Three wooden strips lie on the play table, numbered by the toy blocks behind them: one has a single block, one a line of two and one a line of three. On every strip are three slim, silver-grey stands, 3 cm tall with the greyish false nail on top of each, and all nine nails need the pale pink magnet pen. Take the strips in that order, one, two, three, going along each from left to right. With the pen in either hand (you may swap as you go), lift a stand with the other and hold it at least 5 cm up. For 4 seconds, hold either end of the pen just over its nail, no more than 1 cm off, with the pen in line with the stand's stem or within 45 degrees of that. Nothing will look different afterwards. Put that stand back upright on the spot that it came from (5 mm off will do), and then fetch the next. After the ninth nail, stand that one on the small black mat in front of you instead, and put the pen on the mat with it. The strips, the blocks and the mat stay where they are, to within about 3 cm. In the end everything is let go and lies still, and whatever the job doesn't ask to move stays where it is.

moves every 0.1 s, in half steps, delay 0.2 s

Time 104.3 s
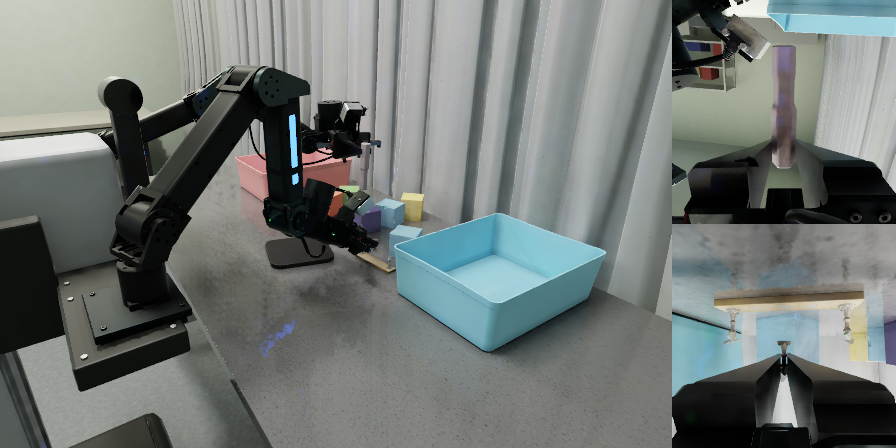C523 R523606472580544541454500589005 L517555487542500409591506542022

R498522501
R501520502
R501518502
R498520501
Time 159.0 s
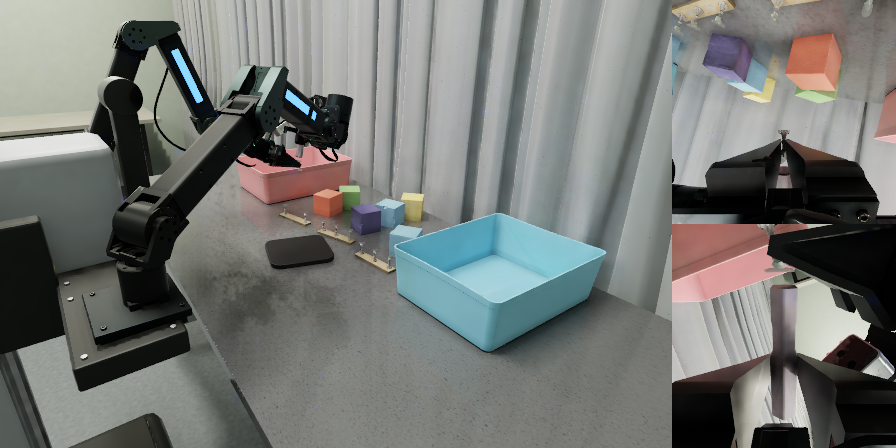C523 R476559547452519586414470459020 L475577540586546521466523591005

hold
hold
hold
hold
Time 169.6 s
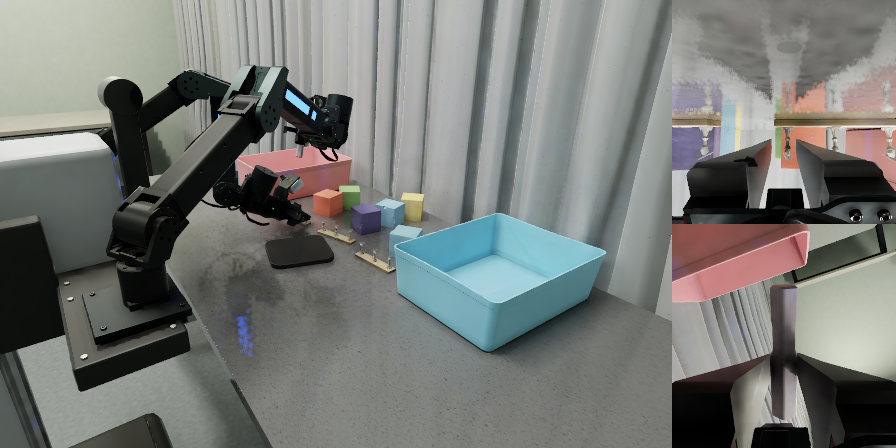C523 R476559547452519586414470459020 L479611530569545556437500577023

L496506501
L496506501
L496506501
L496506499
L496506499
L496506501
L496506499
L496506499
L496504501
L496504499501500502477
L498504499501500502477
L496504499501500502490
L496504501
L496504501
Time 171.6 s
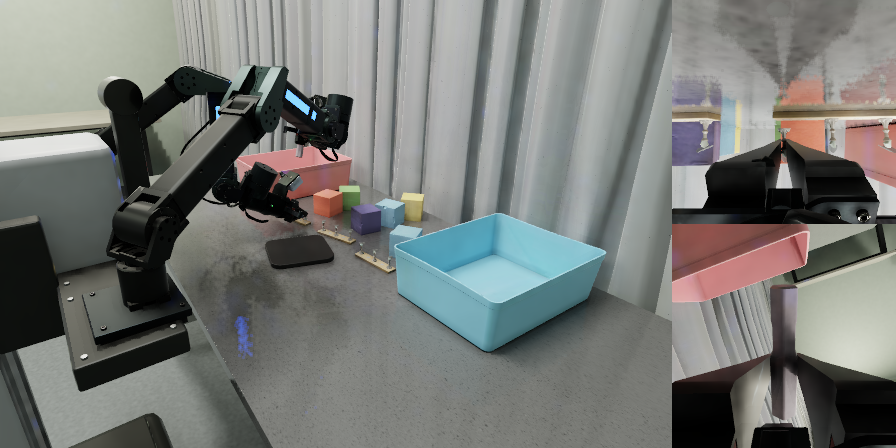C523 R476559547452519586414470459020 L479606530569546556437500578005

L473458509486522495496
L468458513484530494496
L470452510483534490496
L473454509483532490496
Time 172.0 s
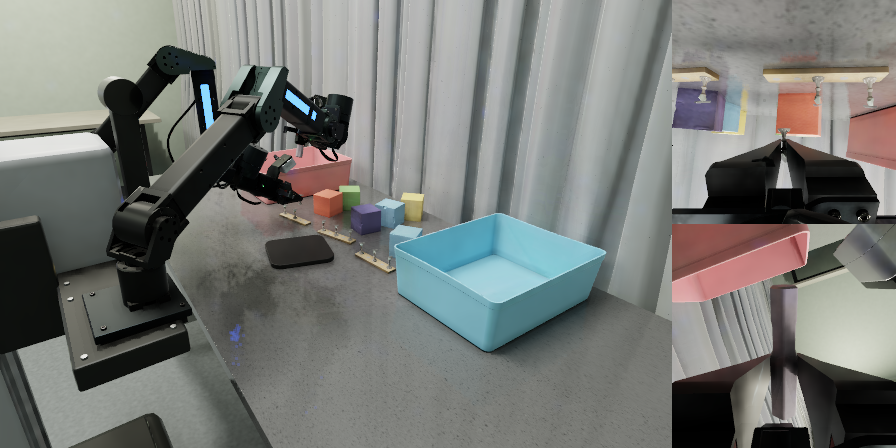C523 R476559547452519586414470459020 L474596533576548543447509584005

L476460504485530492496
L496454507490522494496
L512446513493516498496
L523448515496510499496
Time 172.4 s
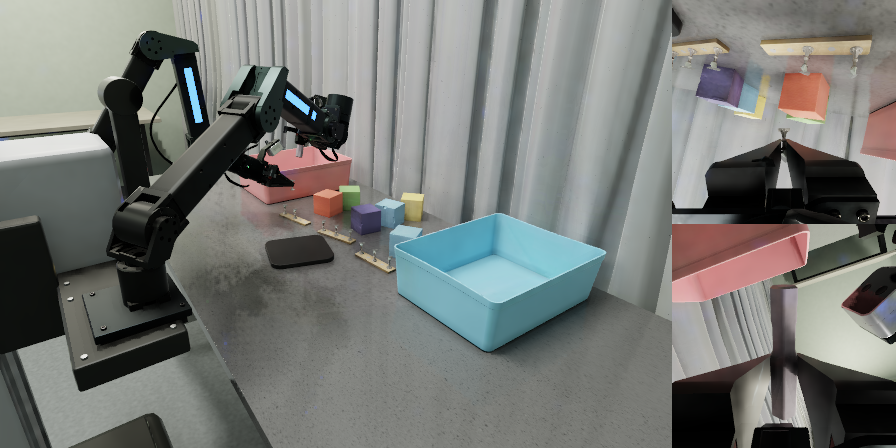C523 R476559547452519586414470459020 L470587537585546525462521590005

L522458513
L517474510
L514478507
L507488504
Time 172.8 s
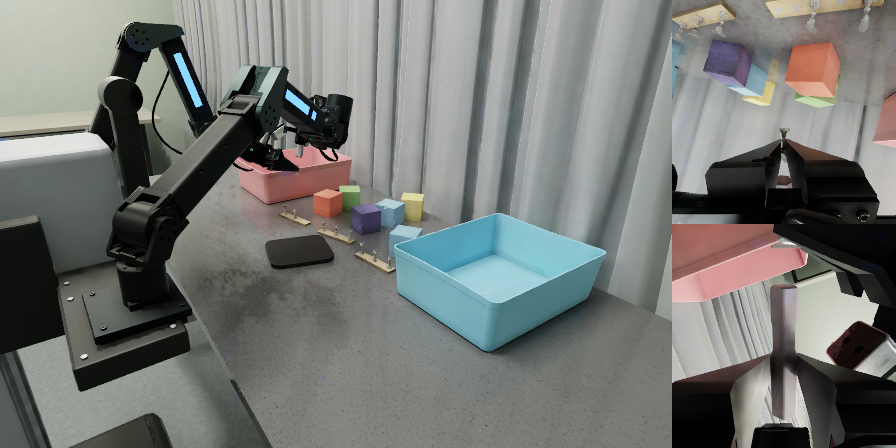C523 R476559547452519586414470459020 L474578539586546521466523591005

L502492501
hold
L502496501
L502496501
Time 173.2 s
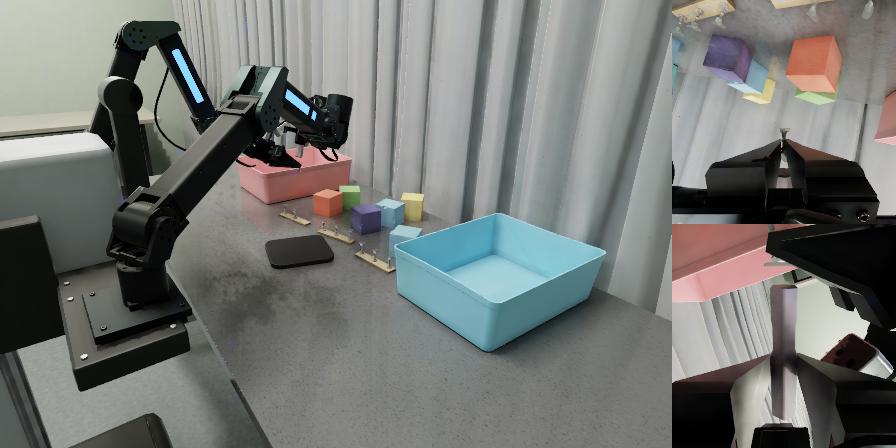C523 R476559547452519586414470459020 L475578540586547521466523591005

L502496499
L502496499
L502496501
L502496501
L502496499
L502496499
L502496499
L502496499
L502496499
L502496501
L502496499
hold
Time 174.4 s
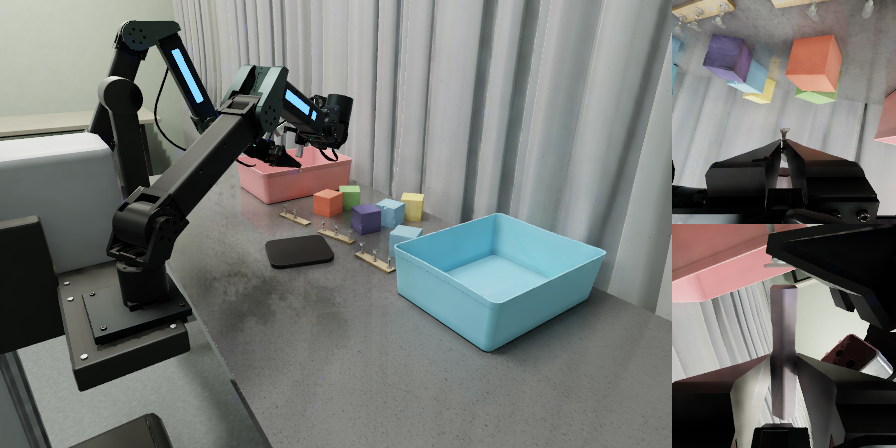C523 R476559547452519586414470459020 L475577540586546521466523591005

hold
hold
hold
hold
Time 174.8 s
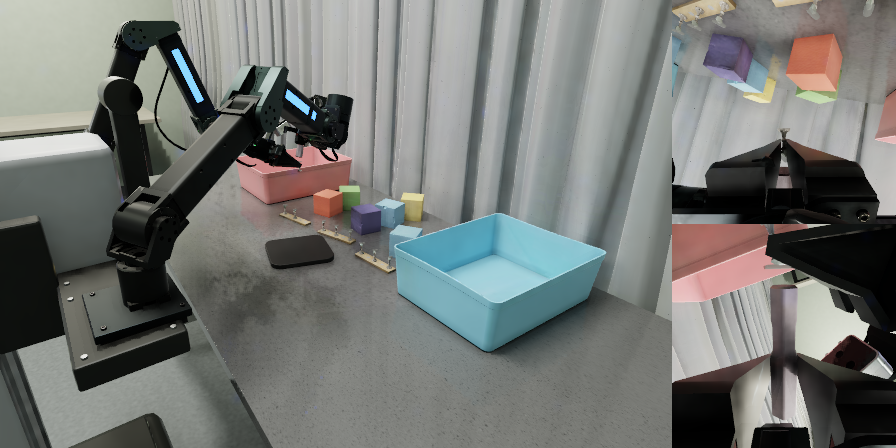C523 R476559547452519586414470459020 L475577540586546521466523591005

hold
hold
hold
hold
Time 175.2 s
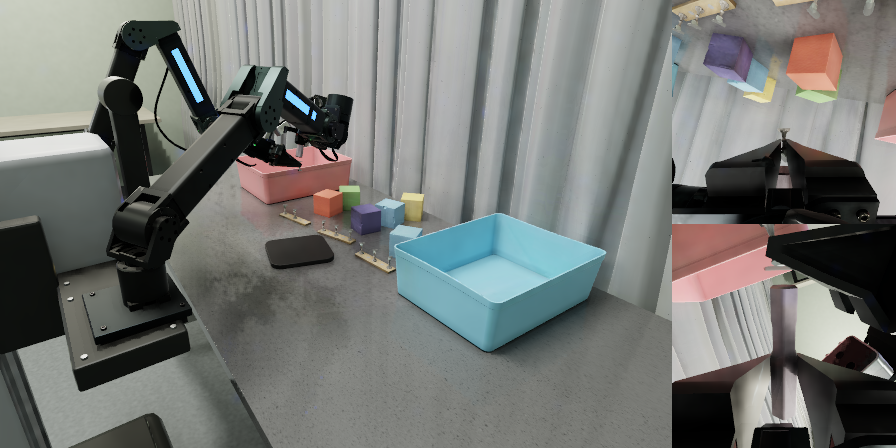C523 R476559547452519586414470459020 L475577540586546521466523591005

hold
hold
hold
hold
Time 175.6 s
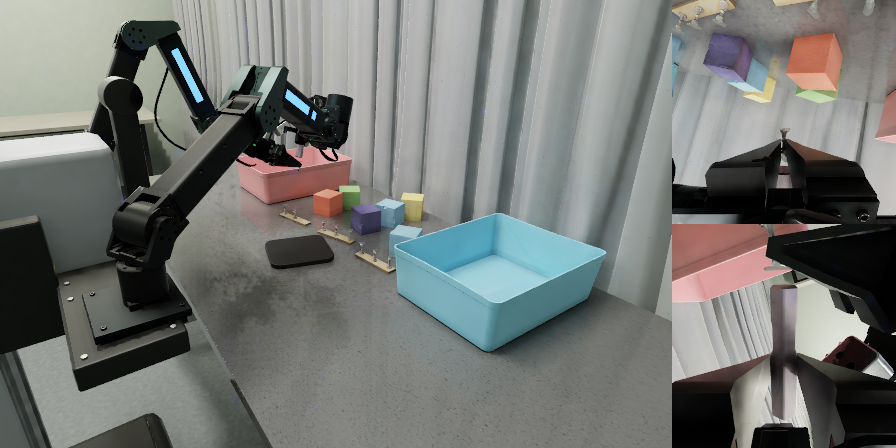C523 R476559547452519586414470459020 L475577540586546521466523591005

hold
hold
hold
hold
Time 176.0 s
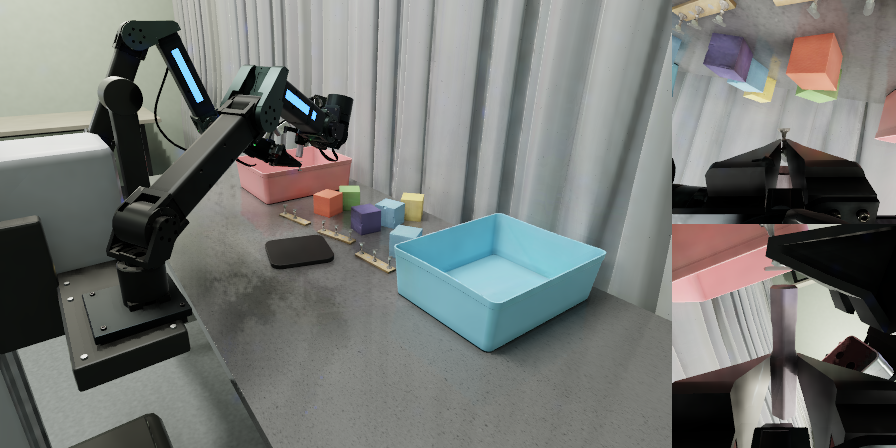C523 R476559547452519586414470459020 L475577540586546521466523591005

hold
hold
hold
hold
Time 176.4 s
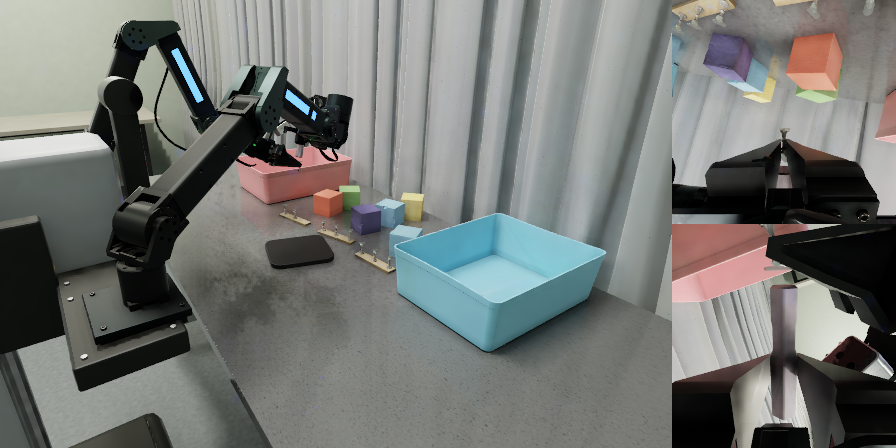C523 R476559547452519586414470459020 L475577540586546521466523591005

hold
hold
hold
hold
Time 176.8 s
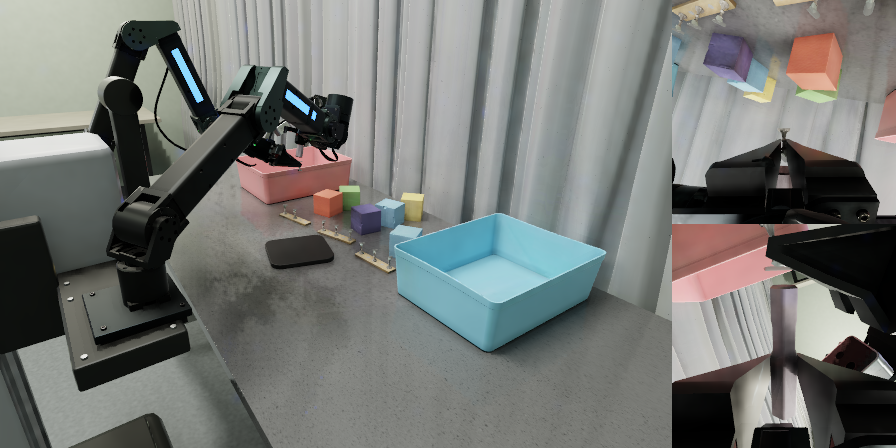C523 R476559547452519586414470459020 L475577540586546521466523591005

hold
hold
hold
hold
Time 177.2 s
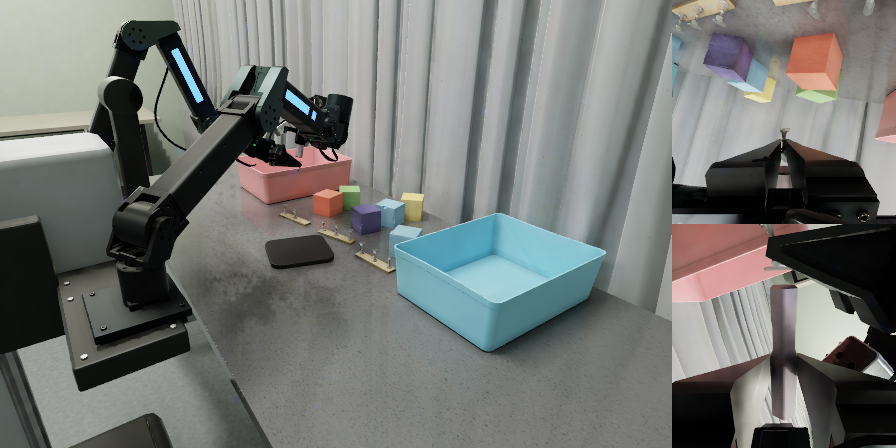C523 R476559547452519586414470459020 L475577540586546521466523591005

hold
hold
hold
hold
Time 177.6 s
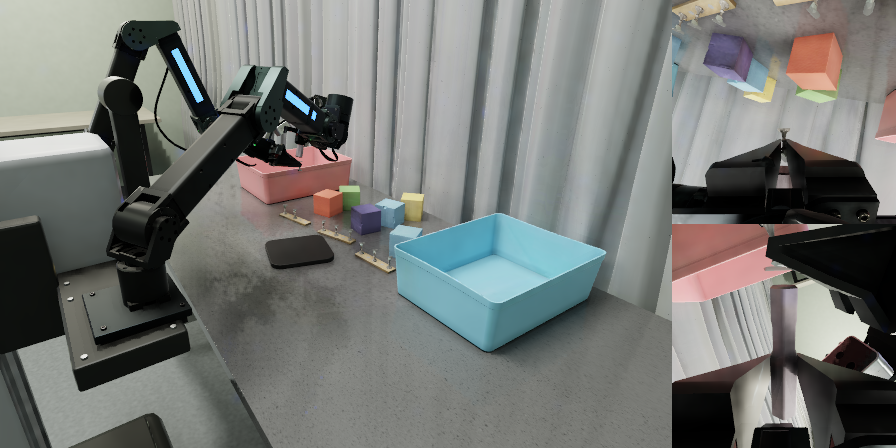C523 R476559547452519586414470459020 L475577540586546521466523591005

hold
hold
hold
hold
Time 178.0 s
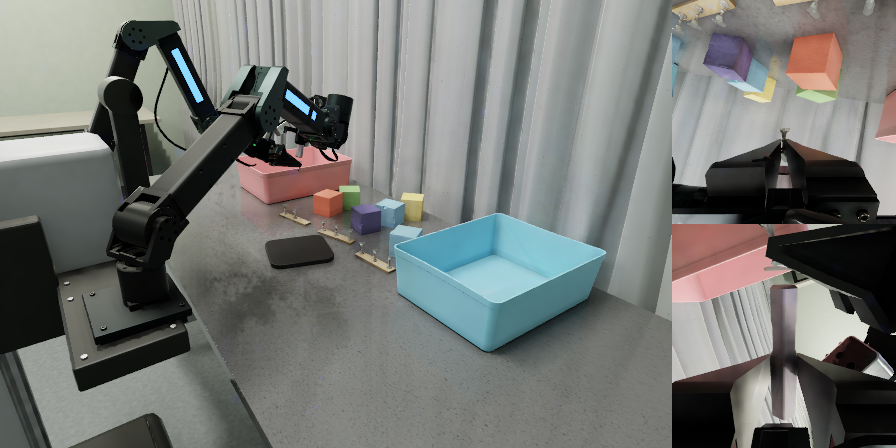C523 R476559547452519586414470459020 L475577540586546521466523591005

L491514496
L483526490
L474550480501498502496
L468564475
L484558478505490503496
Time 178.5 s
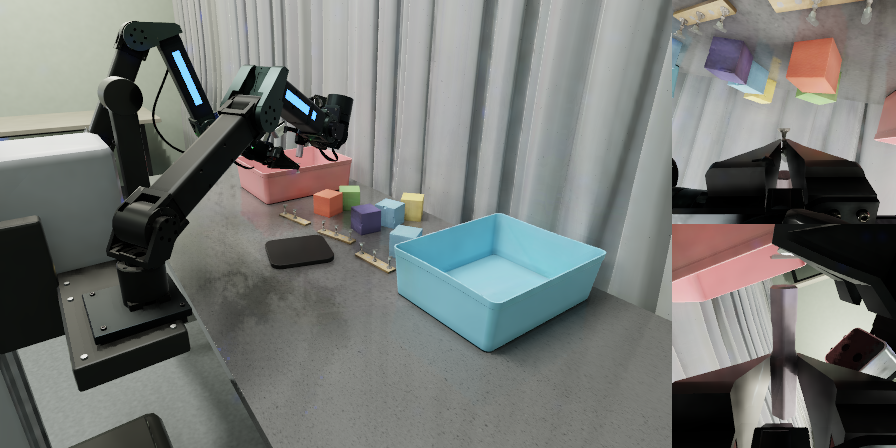C523 R476559547452519586414470459020 L473581538587546521466523591005

L500548484511482503496
L519544487516472506496
L525548491517464508496
L528544495517462508496
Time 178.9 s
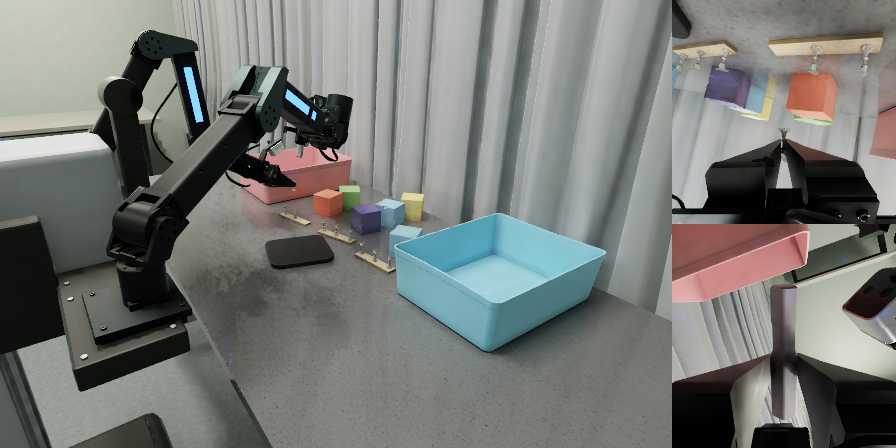C523 R476559547452519586414470459020 L472592533583547530459516590005

L524544496517464508496
L513548501514470507496
L503550503510478506496
L498544507505484505496
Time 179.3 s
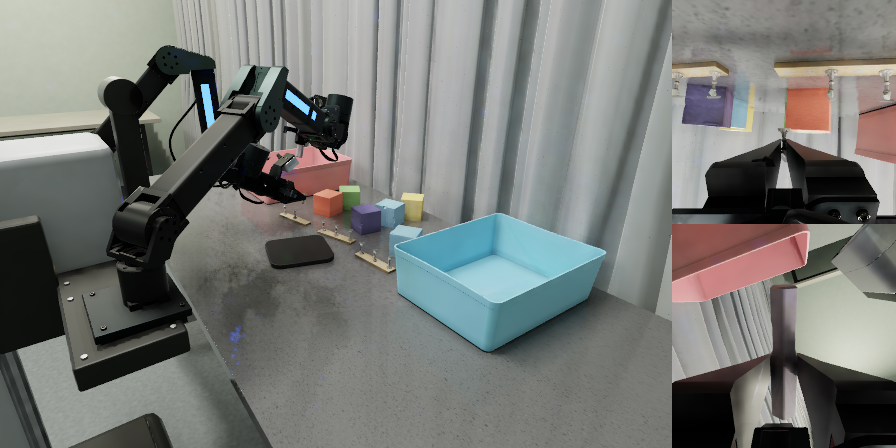C523 R476559547452519586414470459020 L479600530574545550442504582005

L495536505502490501496
L493530504501494502496
L493526504
L495522503
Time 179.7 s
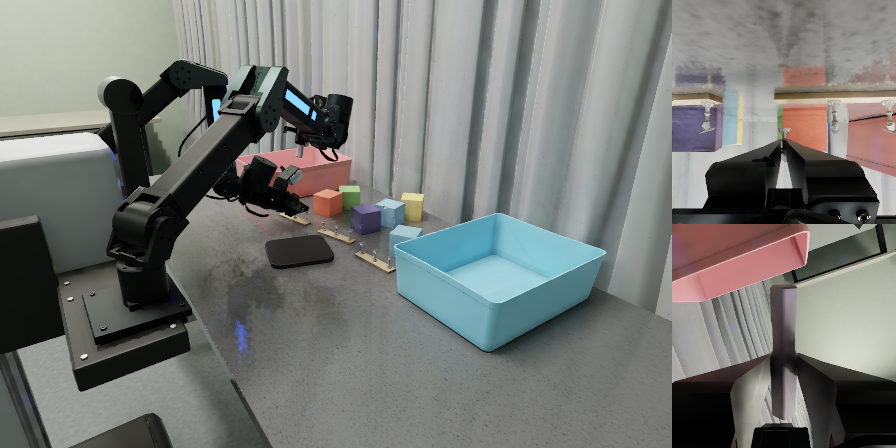C523 R476559547452519586414470459020 L479606530570545555438500578005

L493522504
L493516504
L493516504
L492520502
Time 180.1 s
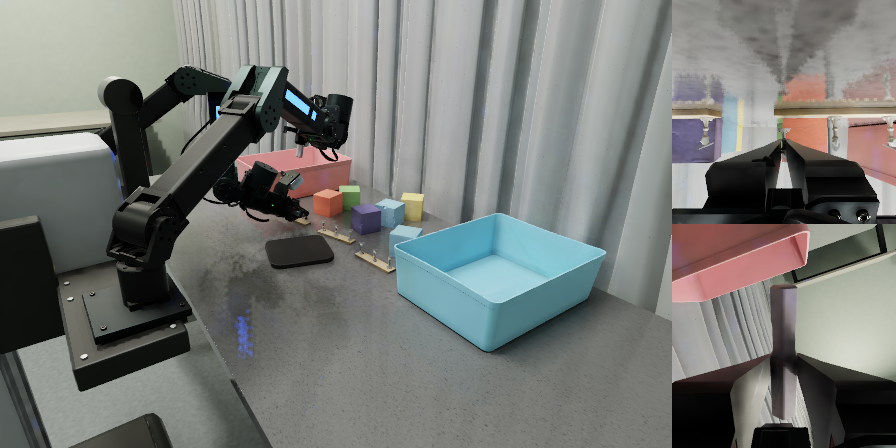C523 R476559547452519586414470459020 L480609530570545555438500578005

L490522503
L490514503
L492508502
L493506504
